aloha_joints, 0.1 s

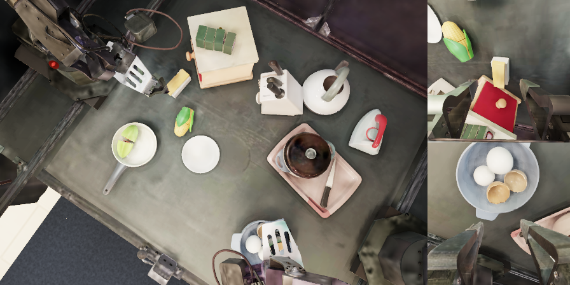R joints 27 3 23 -2 72 -16, -132 -186 118, 11 -11 -99, 72 69 0, 47. L joints -13 -32 65 37 49 -117, 42 264 91, 35 -32 -88, 18 94 -27, 62. Camera -101 1 726, 14 9 -99, 53 -84 0
[-0.232, -0.558, 1.143, 0.638, 0.858, -2.047, 0.99, 0.469, 0.053, 0.398, -0.038, 1.257, -0.287, 0.74]

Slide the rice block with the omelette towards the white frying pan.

[-0.232, -0.558, 1.143, 0.638, 0.858, -2.047, 0.99, 0.472, 0.038, 0.386, -0.036, 1.263, -0.289, 0.74]
